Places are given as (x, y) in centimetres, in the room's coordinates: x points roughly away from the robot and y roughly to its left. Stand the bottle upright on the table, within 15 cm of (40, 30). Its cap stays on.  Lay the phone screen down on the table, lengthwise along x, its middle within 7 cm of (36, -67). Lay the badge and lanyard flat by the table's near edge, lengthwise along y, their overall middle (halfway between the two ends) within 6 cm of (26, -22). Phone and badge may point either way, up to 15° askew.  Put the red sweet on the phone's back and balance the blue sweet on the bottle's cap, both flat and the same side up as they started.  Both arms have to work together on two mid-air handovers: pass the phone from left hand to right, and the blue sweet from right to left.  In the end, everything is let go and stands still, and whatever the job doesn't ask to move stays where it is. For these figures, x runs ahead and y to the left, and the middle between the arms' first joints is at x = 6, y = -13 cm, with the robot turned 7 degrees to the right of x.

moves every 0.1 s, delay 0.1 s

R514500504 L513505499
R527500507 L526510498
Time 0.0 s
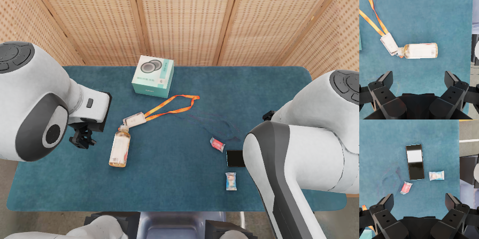C568 R559641287501600501490501401085e547557169 L437639299499600503488503401085e423558179

R547500512 L544518497500499500500
R561502516 L558526495
R574504521 L570534494498497499500
R582505525497499499500 L576538493498497498500
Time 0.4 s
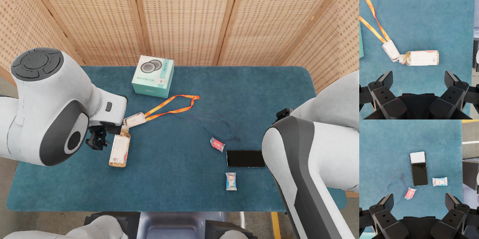C568 R571639289500600503489503401085e548556171 L448642299498600504488504401085e423557181

R586506527496499499500 L579540494497497498500
R587507529496498499500 L579540494497497498500
R585507529496498499500 L579540494497496499500
R583507528496498499500 L580538495497496499500
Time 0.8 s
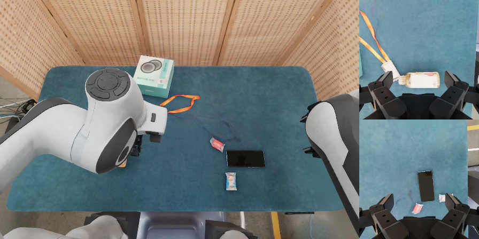C568 R595639295500600504488504401085e551552183 L471652296498600505490504401085e426554189

R573506524496498499500 L583536497496496498500
R564506522496498499500 L584536497496497498500
R547505517497498499500 L585537497496497497500
R534505514497498500500 L585538497495497498500
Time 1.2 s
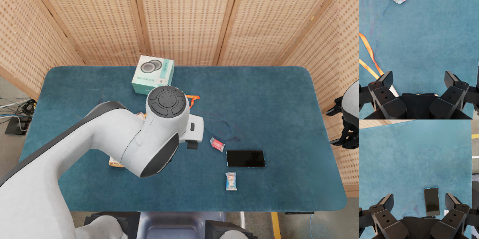C568 R615640301501600502489503401085e556549197 L494662295498600505492505400085e432551203

R520504510 L584538498496497499500
R510504507 L583538499496497500500
R505504504 L584538500497497500500
R502504502 L585539500497497499500
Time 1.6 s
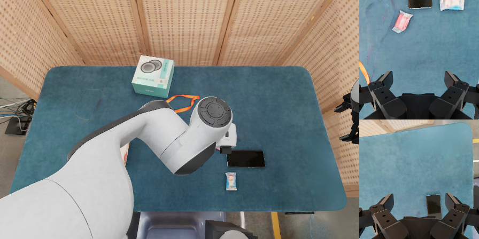C568 R622640303502600501489501401085e558549204 L518671292499600504494503400085e441551221

R502504502 L585540500497497499500
R502504502 L585541499497497499500
R502503501 L583540499497497500500
R502503501 L580539500497498500500
